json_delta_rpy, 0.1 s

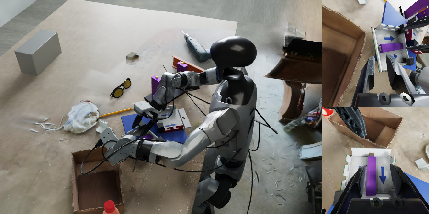R 303 132 130, 38 62 -69, 88 -46 7, 41. L 312 226 119, 22 -71 -67, -56 -66 51, 18. Camera -112 938 1047, 28 -70 -66, -93 -38 0

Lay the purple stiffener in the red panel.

{"right": {"position": {"x": 0.6, "y": -1.0, "z": -5.1}, "rotation": {"roll": 1.1, "pitch": 0.4, "yaw": -0.5}, "grip": 0.51}, "left": {"position": {"x": -0.1, "y": -0.7, "z": -0.5}, "rotation": {"roll": -0.1, "pitch": 0.1, "yaw": 0.7}}}
